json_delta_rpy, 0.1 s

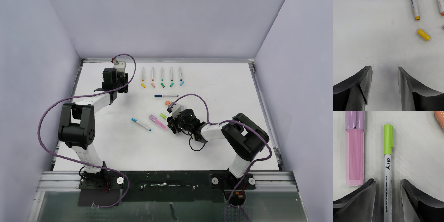R 300 -24 19, 56 62 -55, 74 -67 0, 33. L 491 246 102, 82 -13 -55, -15 -99 0, 40. Camera -164 13 954, 50 -1 -87, 0 -100 1

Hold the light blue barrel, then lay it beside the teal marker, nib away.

{"right": {"position": {"x": -0.5, "y": -0.9, "z": 14.6}, "rotation": {"roll": -0.2, "pitch": 0.2, "yaw": -0.1}, "grip": 0.36}, "left": {"grip": 0.44}}
